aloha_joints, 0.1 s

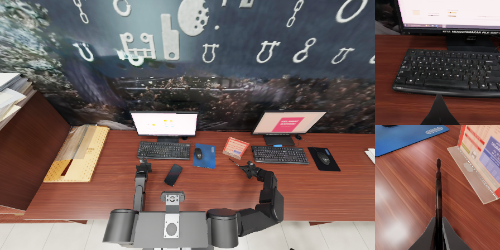R joints -22 55 14 -45 -11 69 -17, 421 -494 40, 59 60 -54, 72 -69 2, 7. L joints -3 -4 2 113 5 1 -41, 441 231 128, 94 1 -35, 2 -100 1, 0. Camera -57 -45 1173, 62 -2 -78, -1 -100 2
[-0.044, -0.078, 0.036, 1.974, 0.088, 0.022, -0.724, 0.00, -0.388, 0.956, 0.250, -0.781, -0.187, 1.204, -0.289, 0.07]

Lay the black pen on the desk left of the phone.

[-0.044, -0.078, 0.036, 1.974, 0.088, 0.022, -0.724, 0.00, -0.366, 0.939, 0.222, -0.908, -0.240, 1.177, -0.190, 0.00]
